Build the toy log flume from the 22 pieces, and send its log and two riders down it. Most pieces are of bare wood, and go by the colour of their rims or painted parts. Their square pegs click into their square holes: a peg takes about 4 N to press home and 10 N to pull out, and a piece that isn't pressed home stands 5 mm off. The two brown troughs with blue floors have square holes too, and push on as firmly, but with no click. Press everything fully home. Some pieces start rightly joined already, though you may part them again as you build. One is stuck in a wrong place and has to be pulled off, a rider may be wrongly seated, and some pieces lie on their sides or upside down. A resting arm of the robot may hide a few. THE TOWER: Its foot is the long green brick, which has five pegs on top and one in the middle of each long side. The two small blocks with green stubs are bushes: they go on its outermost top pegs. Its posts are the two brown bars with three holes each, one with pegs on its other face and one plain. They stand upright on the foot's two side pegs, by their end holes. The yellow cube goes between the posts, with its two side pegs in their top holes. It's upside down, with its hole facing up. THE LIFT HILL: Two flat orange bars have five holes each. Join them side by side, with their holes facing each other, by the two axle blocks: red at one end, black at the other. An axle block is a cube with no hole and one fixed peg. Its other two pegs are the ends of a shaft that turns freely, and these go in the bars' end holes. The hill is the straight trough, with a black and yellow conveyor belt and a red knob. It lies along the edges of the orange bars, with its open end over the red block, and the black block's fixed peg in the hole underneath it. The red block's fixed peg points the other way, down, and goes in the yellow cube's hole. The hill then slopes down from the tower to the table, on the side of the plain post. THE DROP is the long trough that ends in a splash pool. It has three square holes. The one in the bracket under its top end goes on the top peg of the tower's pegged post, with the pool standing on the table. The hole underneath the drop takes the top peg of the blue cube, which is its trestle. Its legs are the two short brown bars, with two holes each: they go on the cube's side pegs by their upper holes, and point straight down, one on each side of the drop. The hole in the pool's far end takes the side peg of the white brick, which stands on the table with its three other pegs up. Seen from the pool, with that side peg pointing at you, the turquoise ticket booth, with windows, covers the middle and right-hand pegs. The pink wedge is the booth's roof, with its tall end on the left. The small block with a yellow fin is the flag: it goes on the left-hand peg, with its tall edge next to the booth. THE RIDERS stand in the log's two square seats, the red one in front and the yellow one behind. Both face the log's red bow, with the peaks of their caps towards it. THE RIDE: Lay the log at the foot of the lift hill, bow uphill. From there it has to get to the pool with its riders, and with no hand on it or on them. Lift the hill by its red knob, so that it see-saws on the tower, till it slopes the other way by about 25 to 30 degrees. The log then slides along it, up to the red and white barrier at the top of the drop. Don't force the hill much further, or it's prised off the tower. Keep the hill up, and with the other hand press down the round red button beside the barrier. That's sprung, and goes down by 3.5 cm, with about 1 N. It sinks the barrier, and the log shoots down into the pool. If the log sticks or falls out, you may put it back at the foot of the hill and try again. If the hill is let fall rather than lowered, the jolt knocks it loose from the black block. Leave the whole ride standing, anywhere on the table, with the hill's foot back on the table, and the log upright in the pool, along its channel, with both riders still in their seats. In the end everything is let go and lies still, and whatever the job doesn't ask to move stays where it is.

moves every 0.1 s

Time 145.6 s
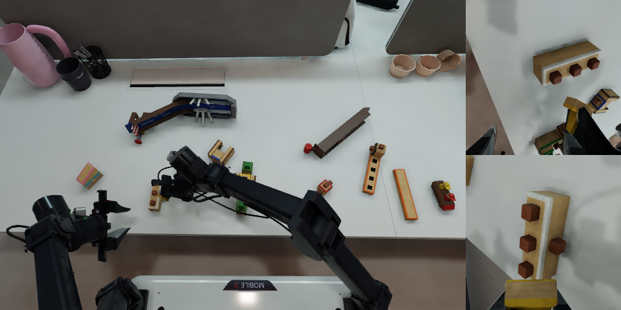C563 R442700321428569505570572505031 L424688298538583541502454589049

R494495500484516502490 L504504495497483484500
R494494500484516502490 L504504496498483484500
R494494499483516502490 L504504496498483484500
R495495499483516501490 L505504497498483483500
R495496499483516501490 L504504498498483483500
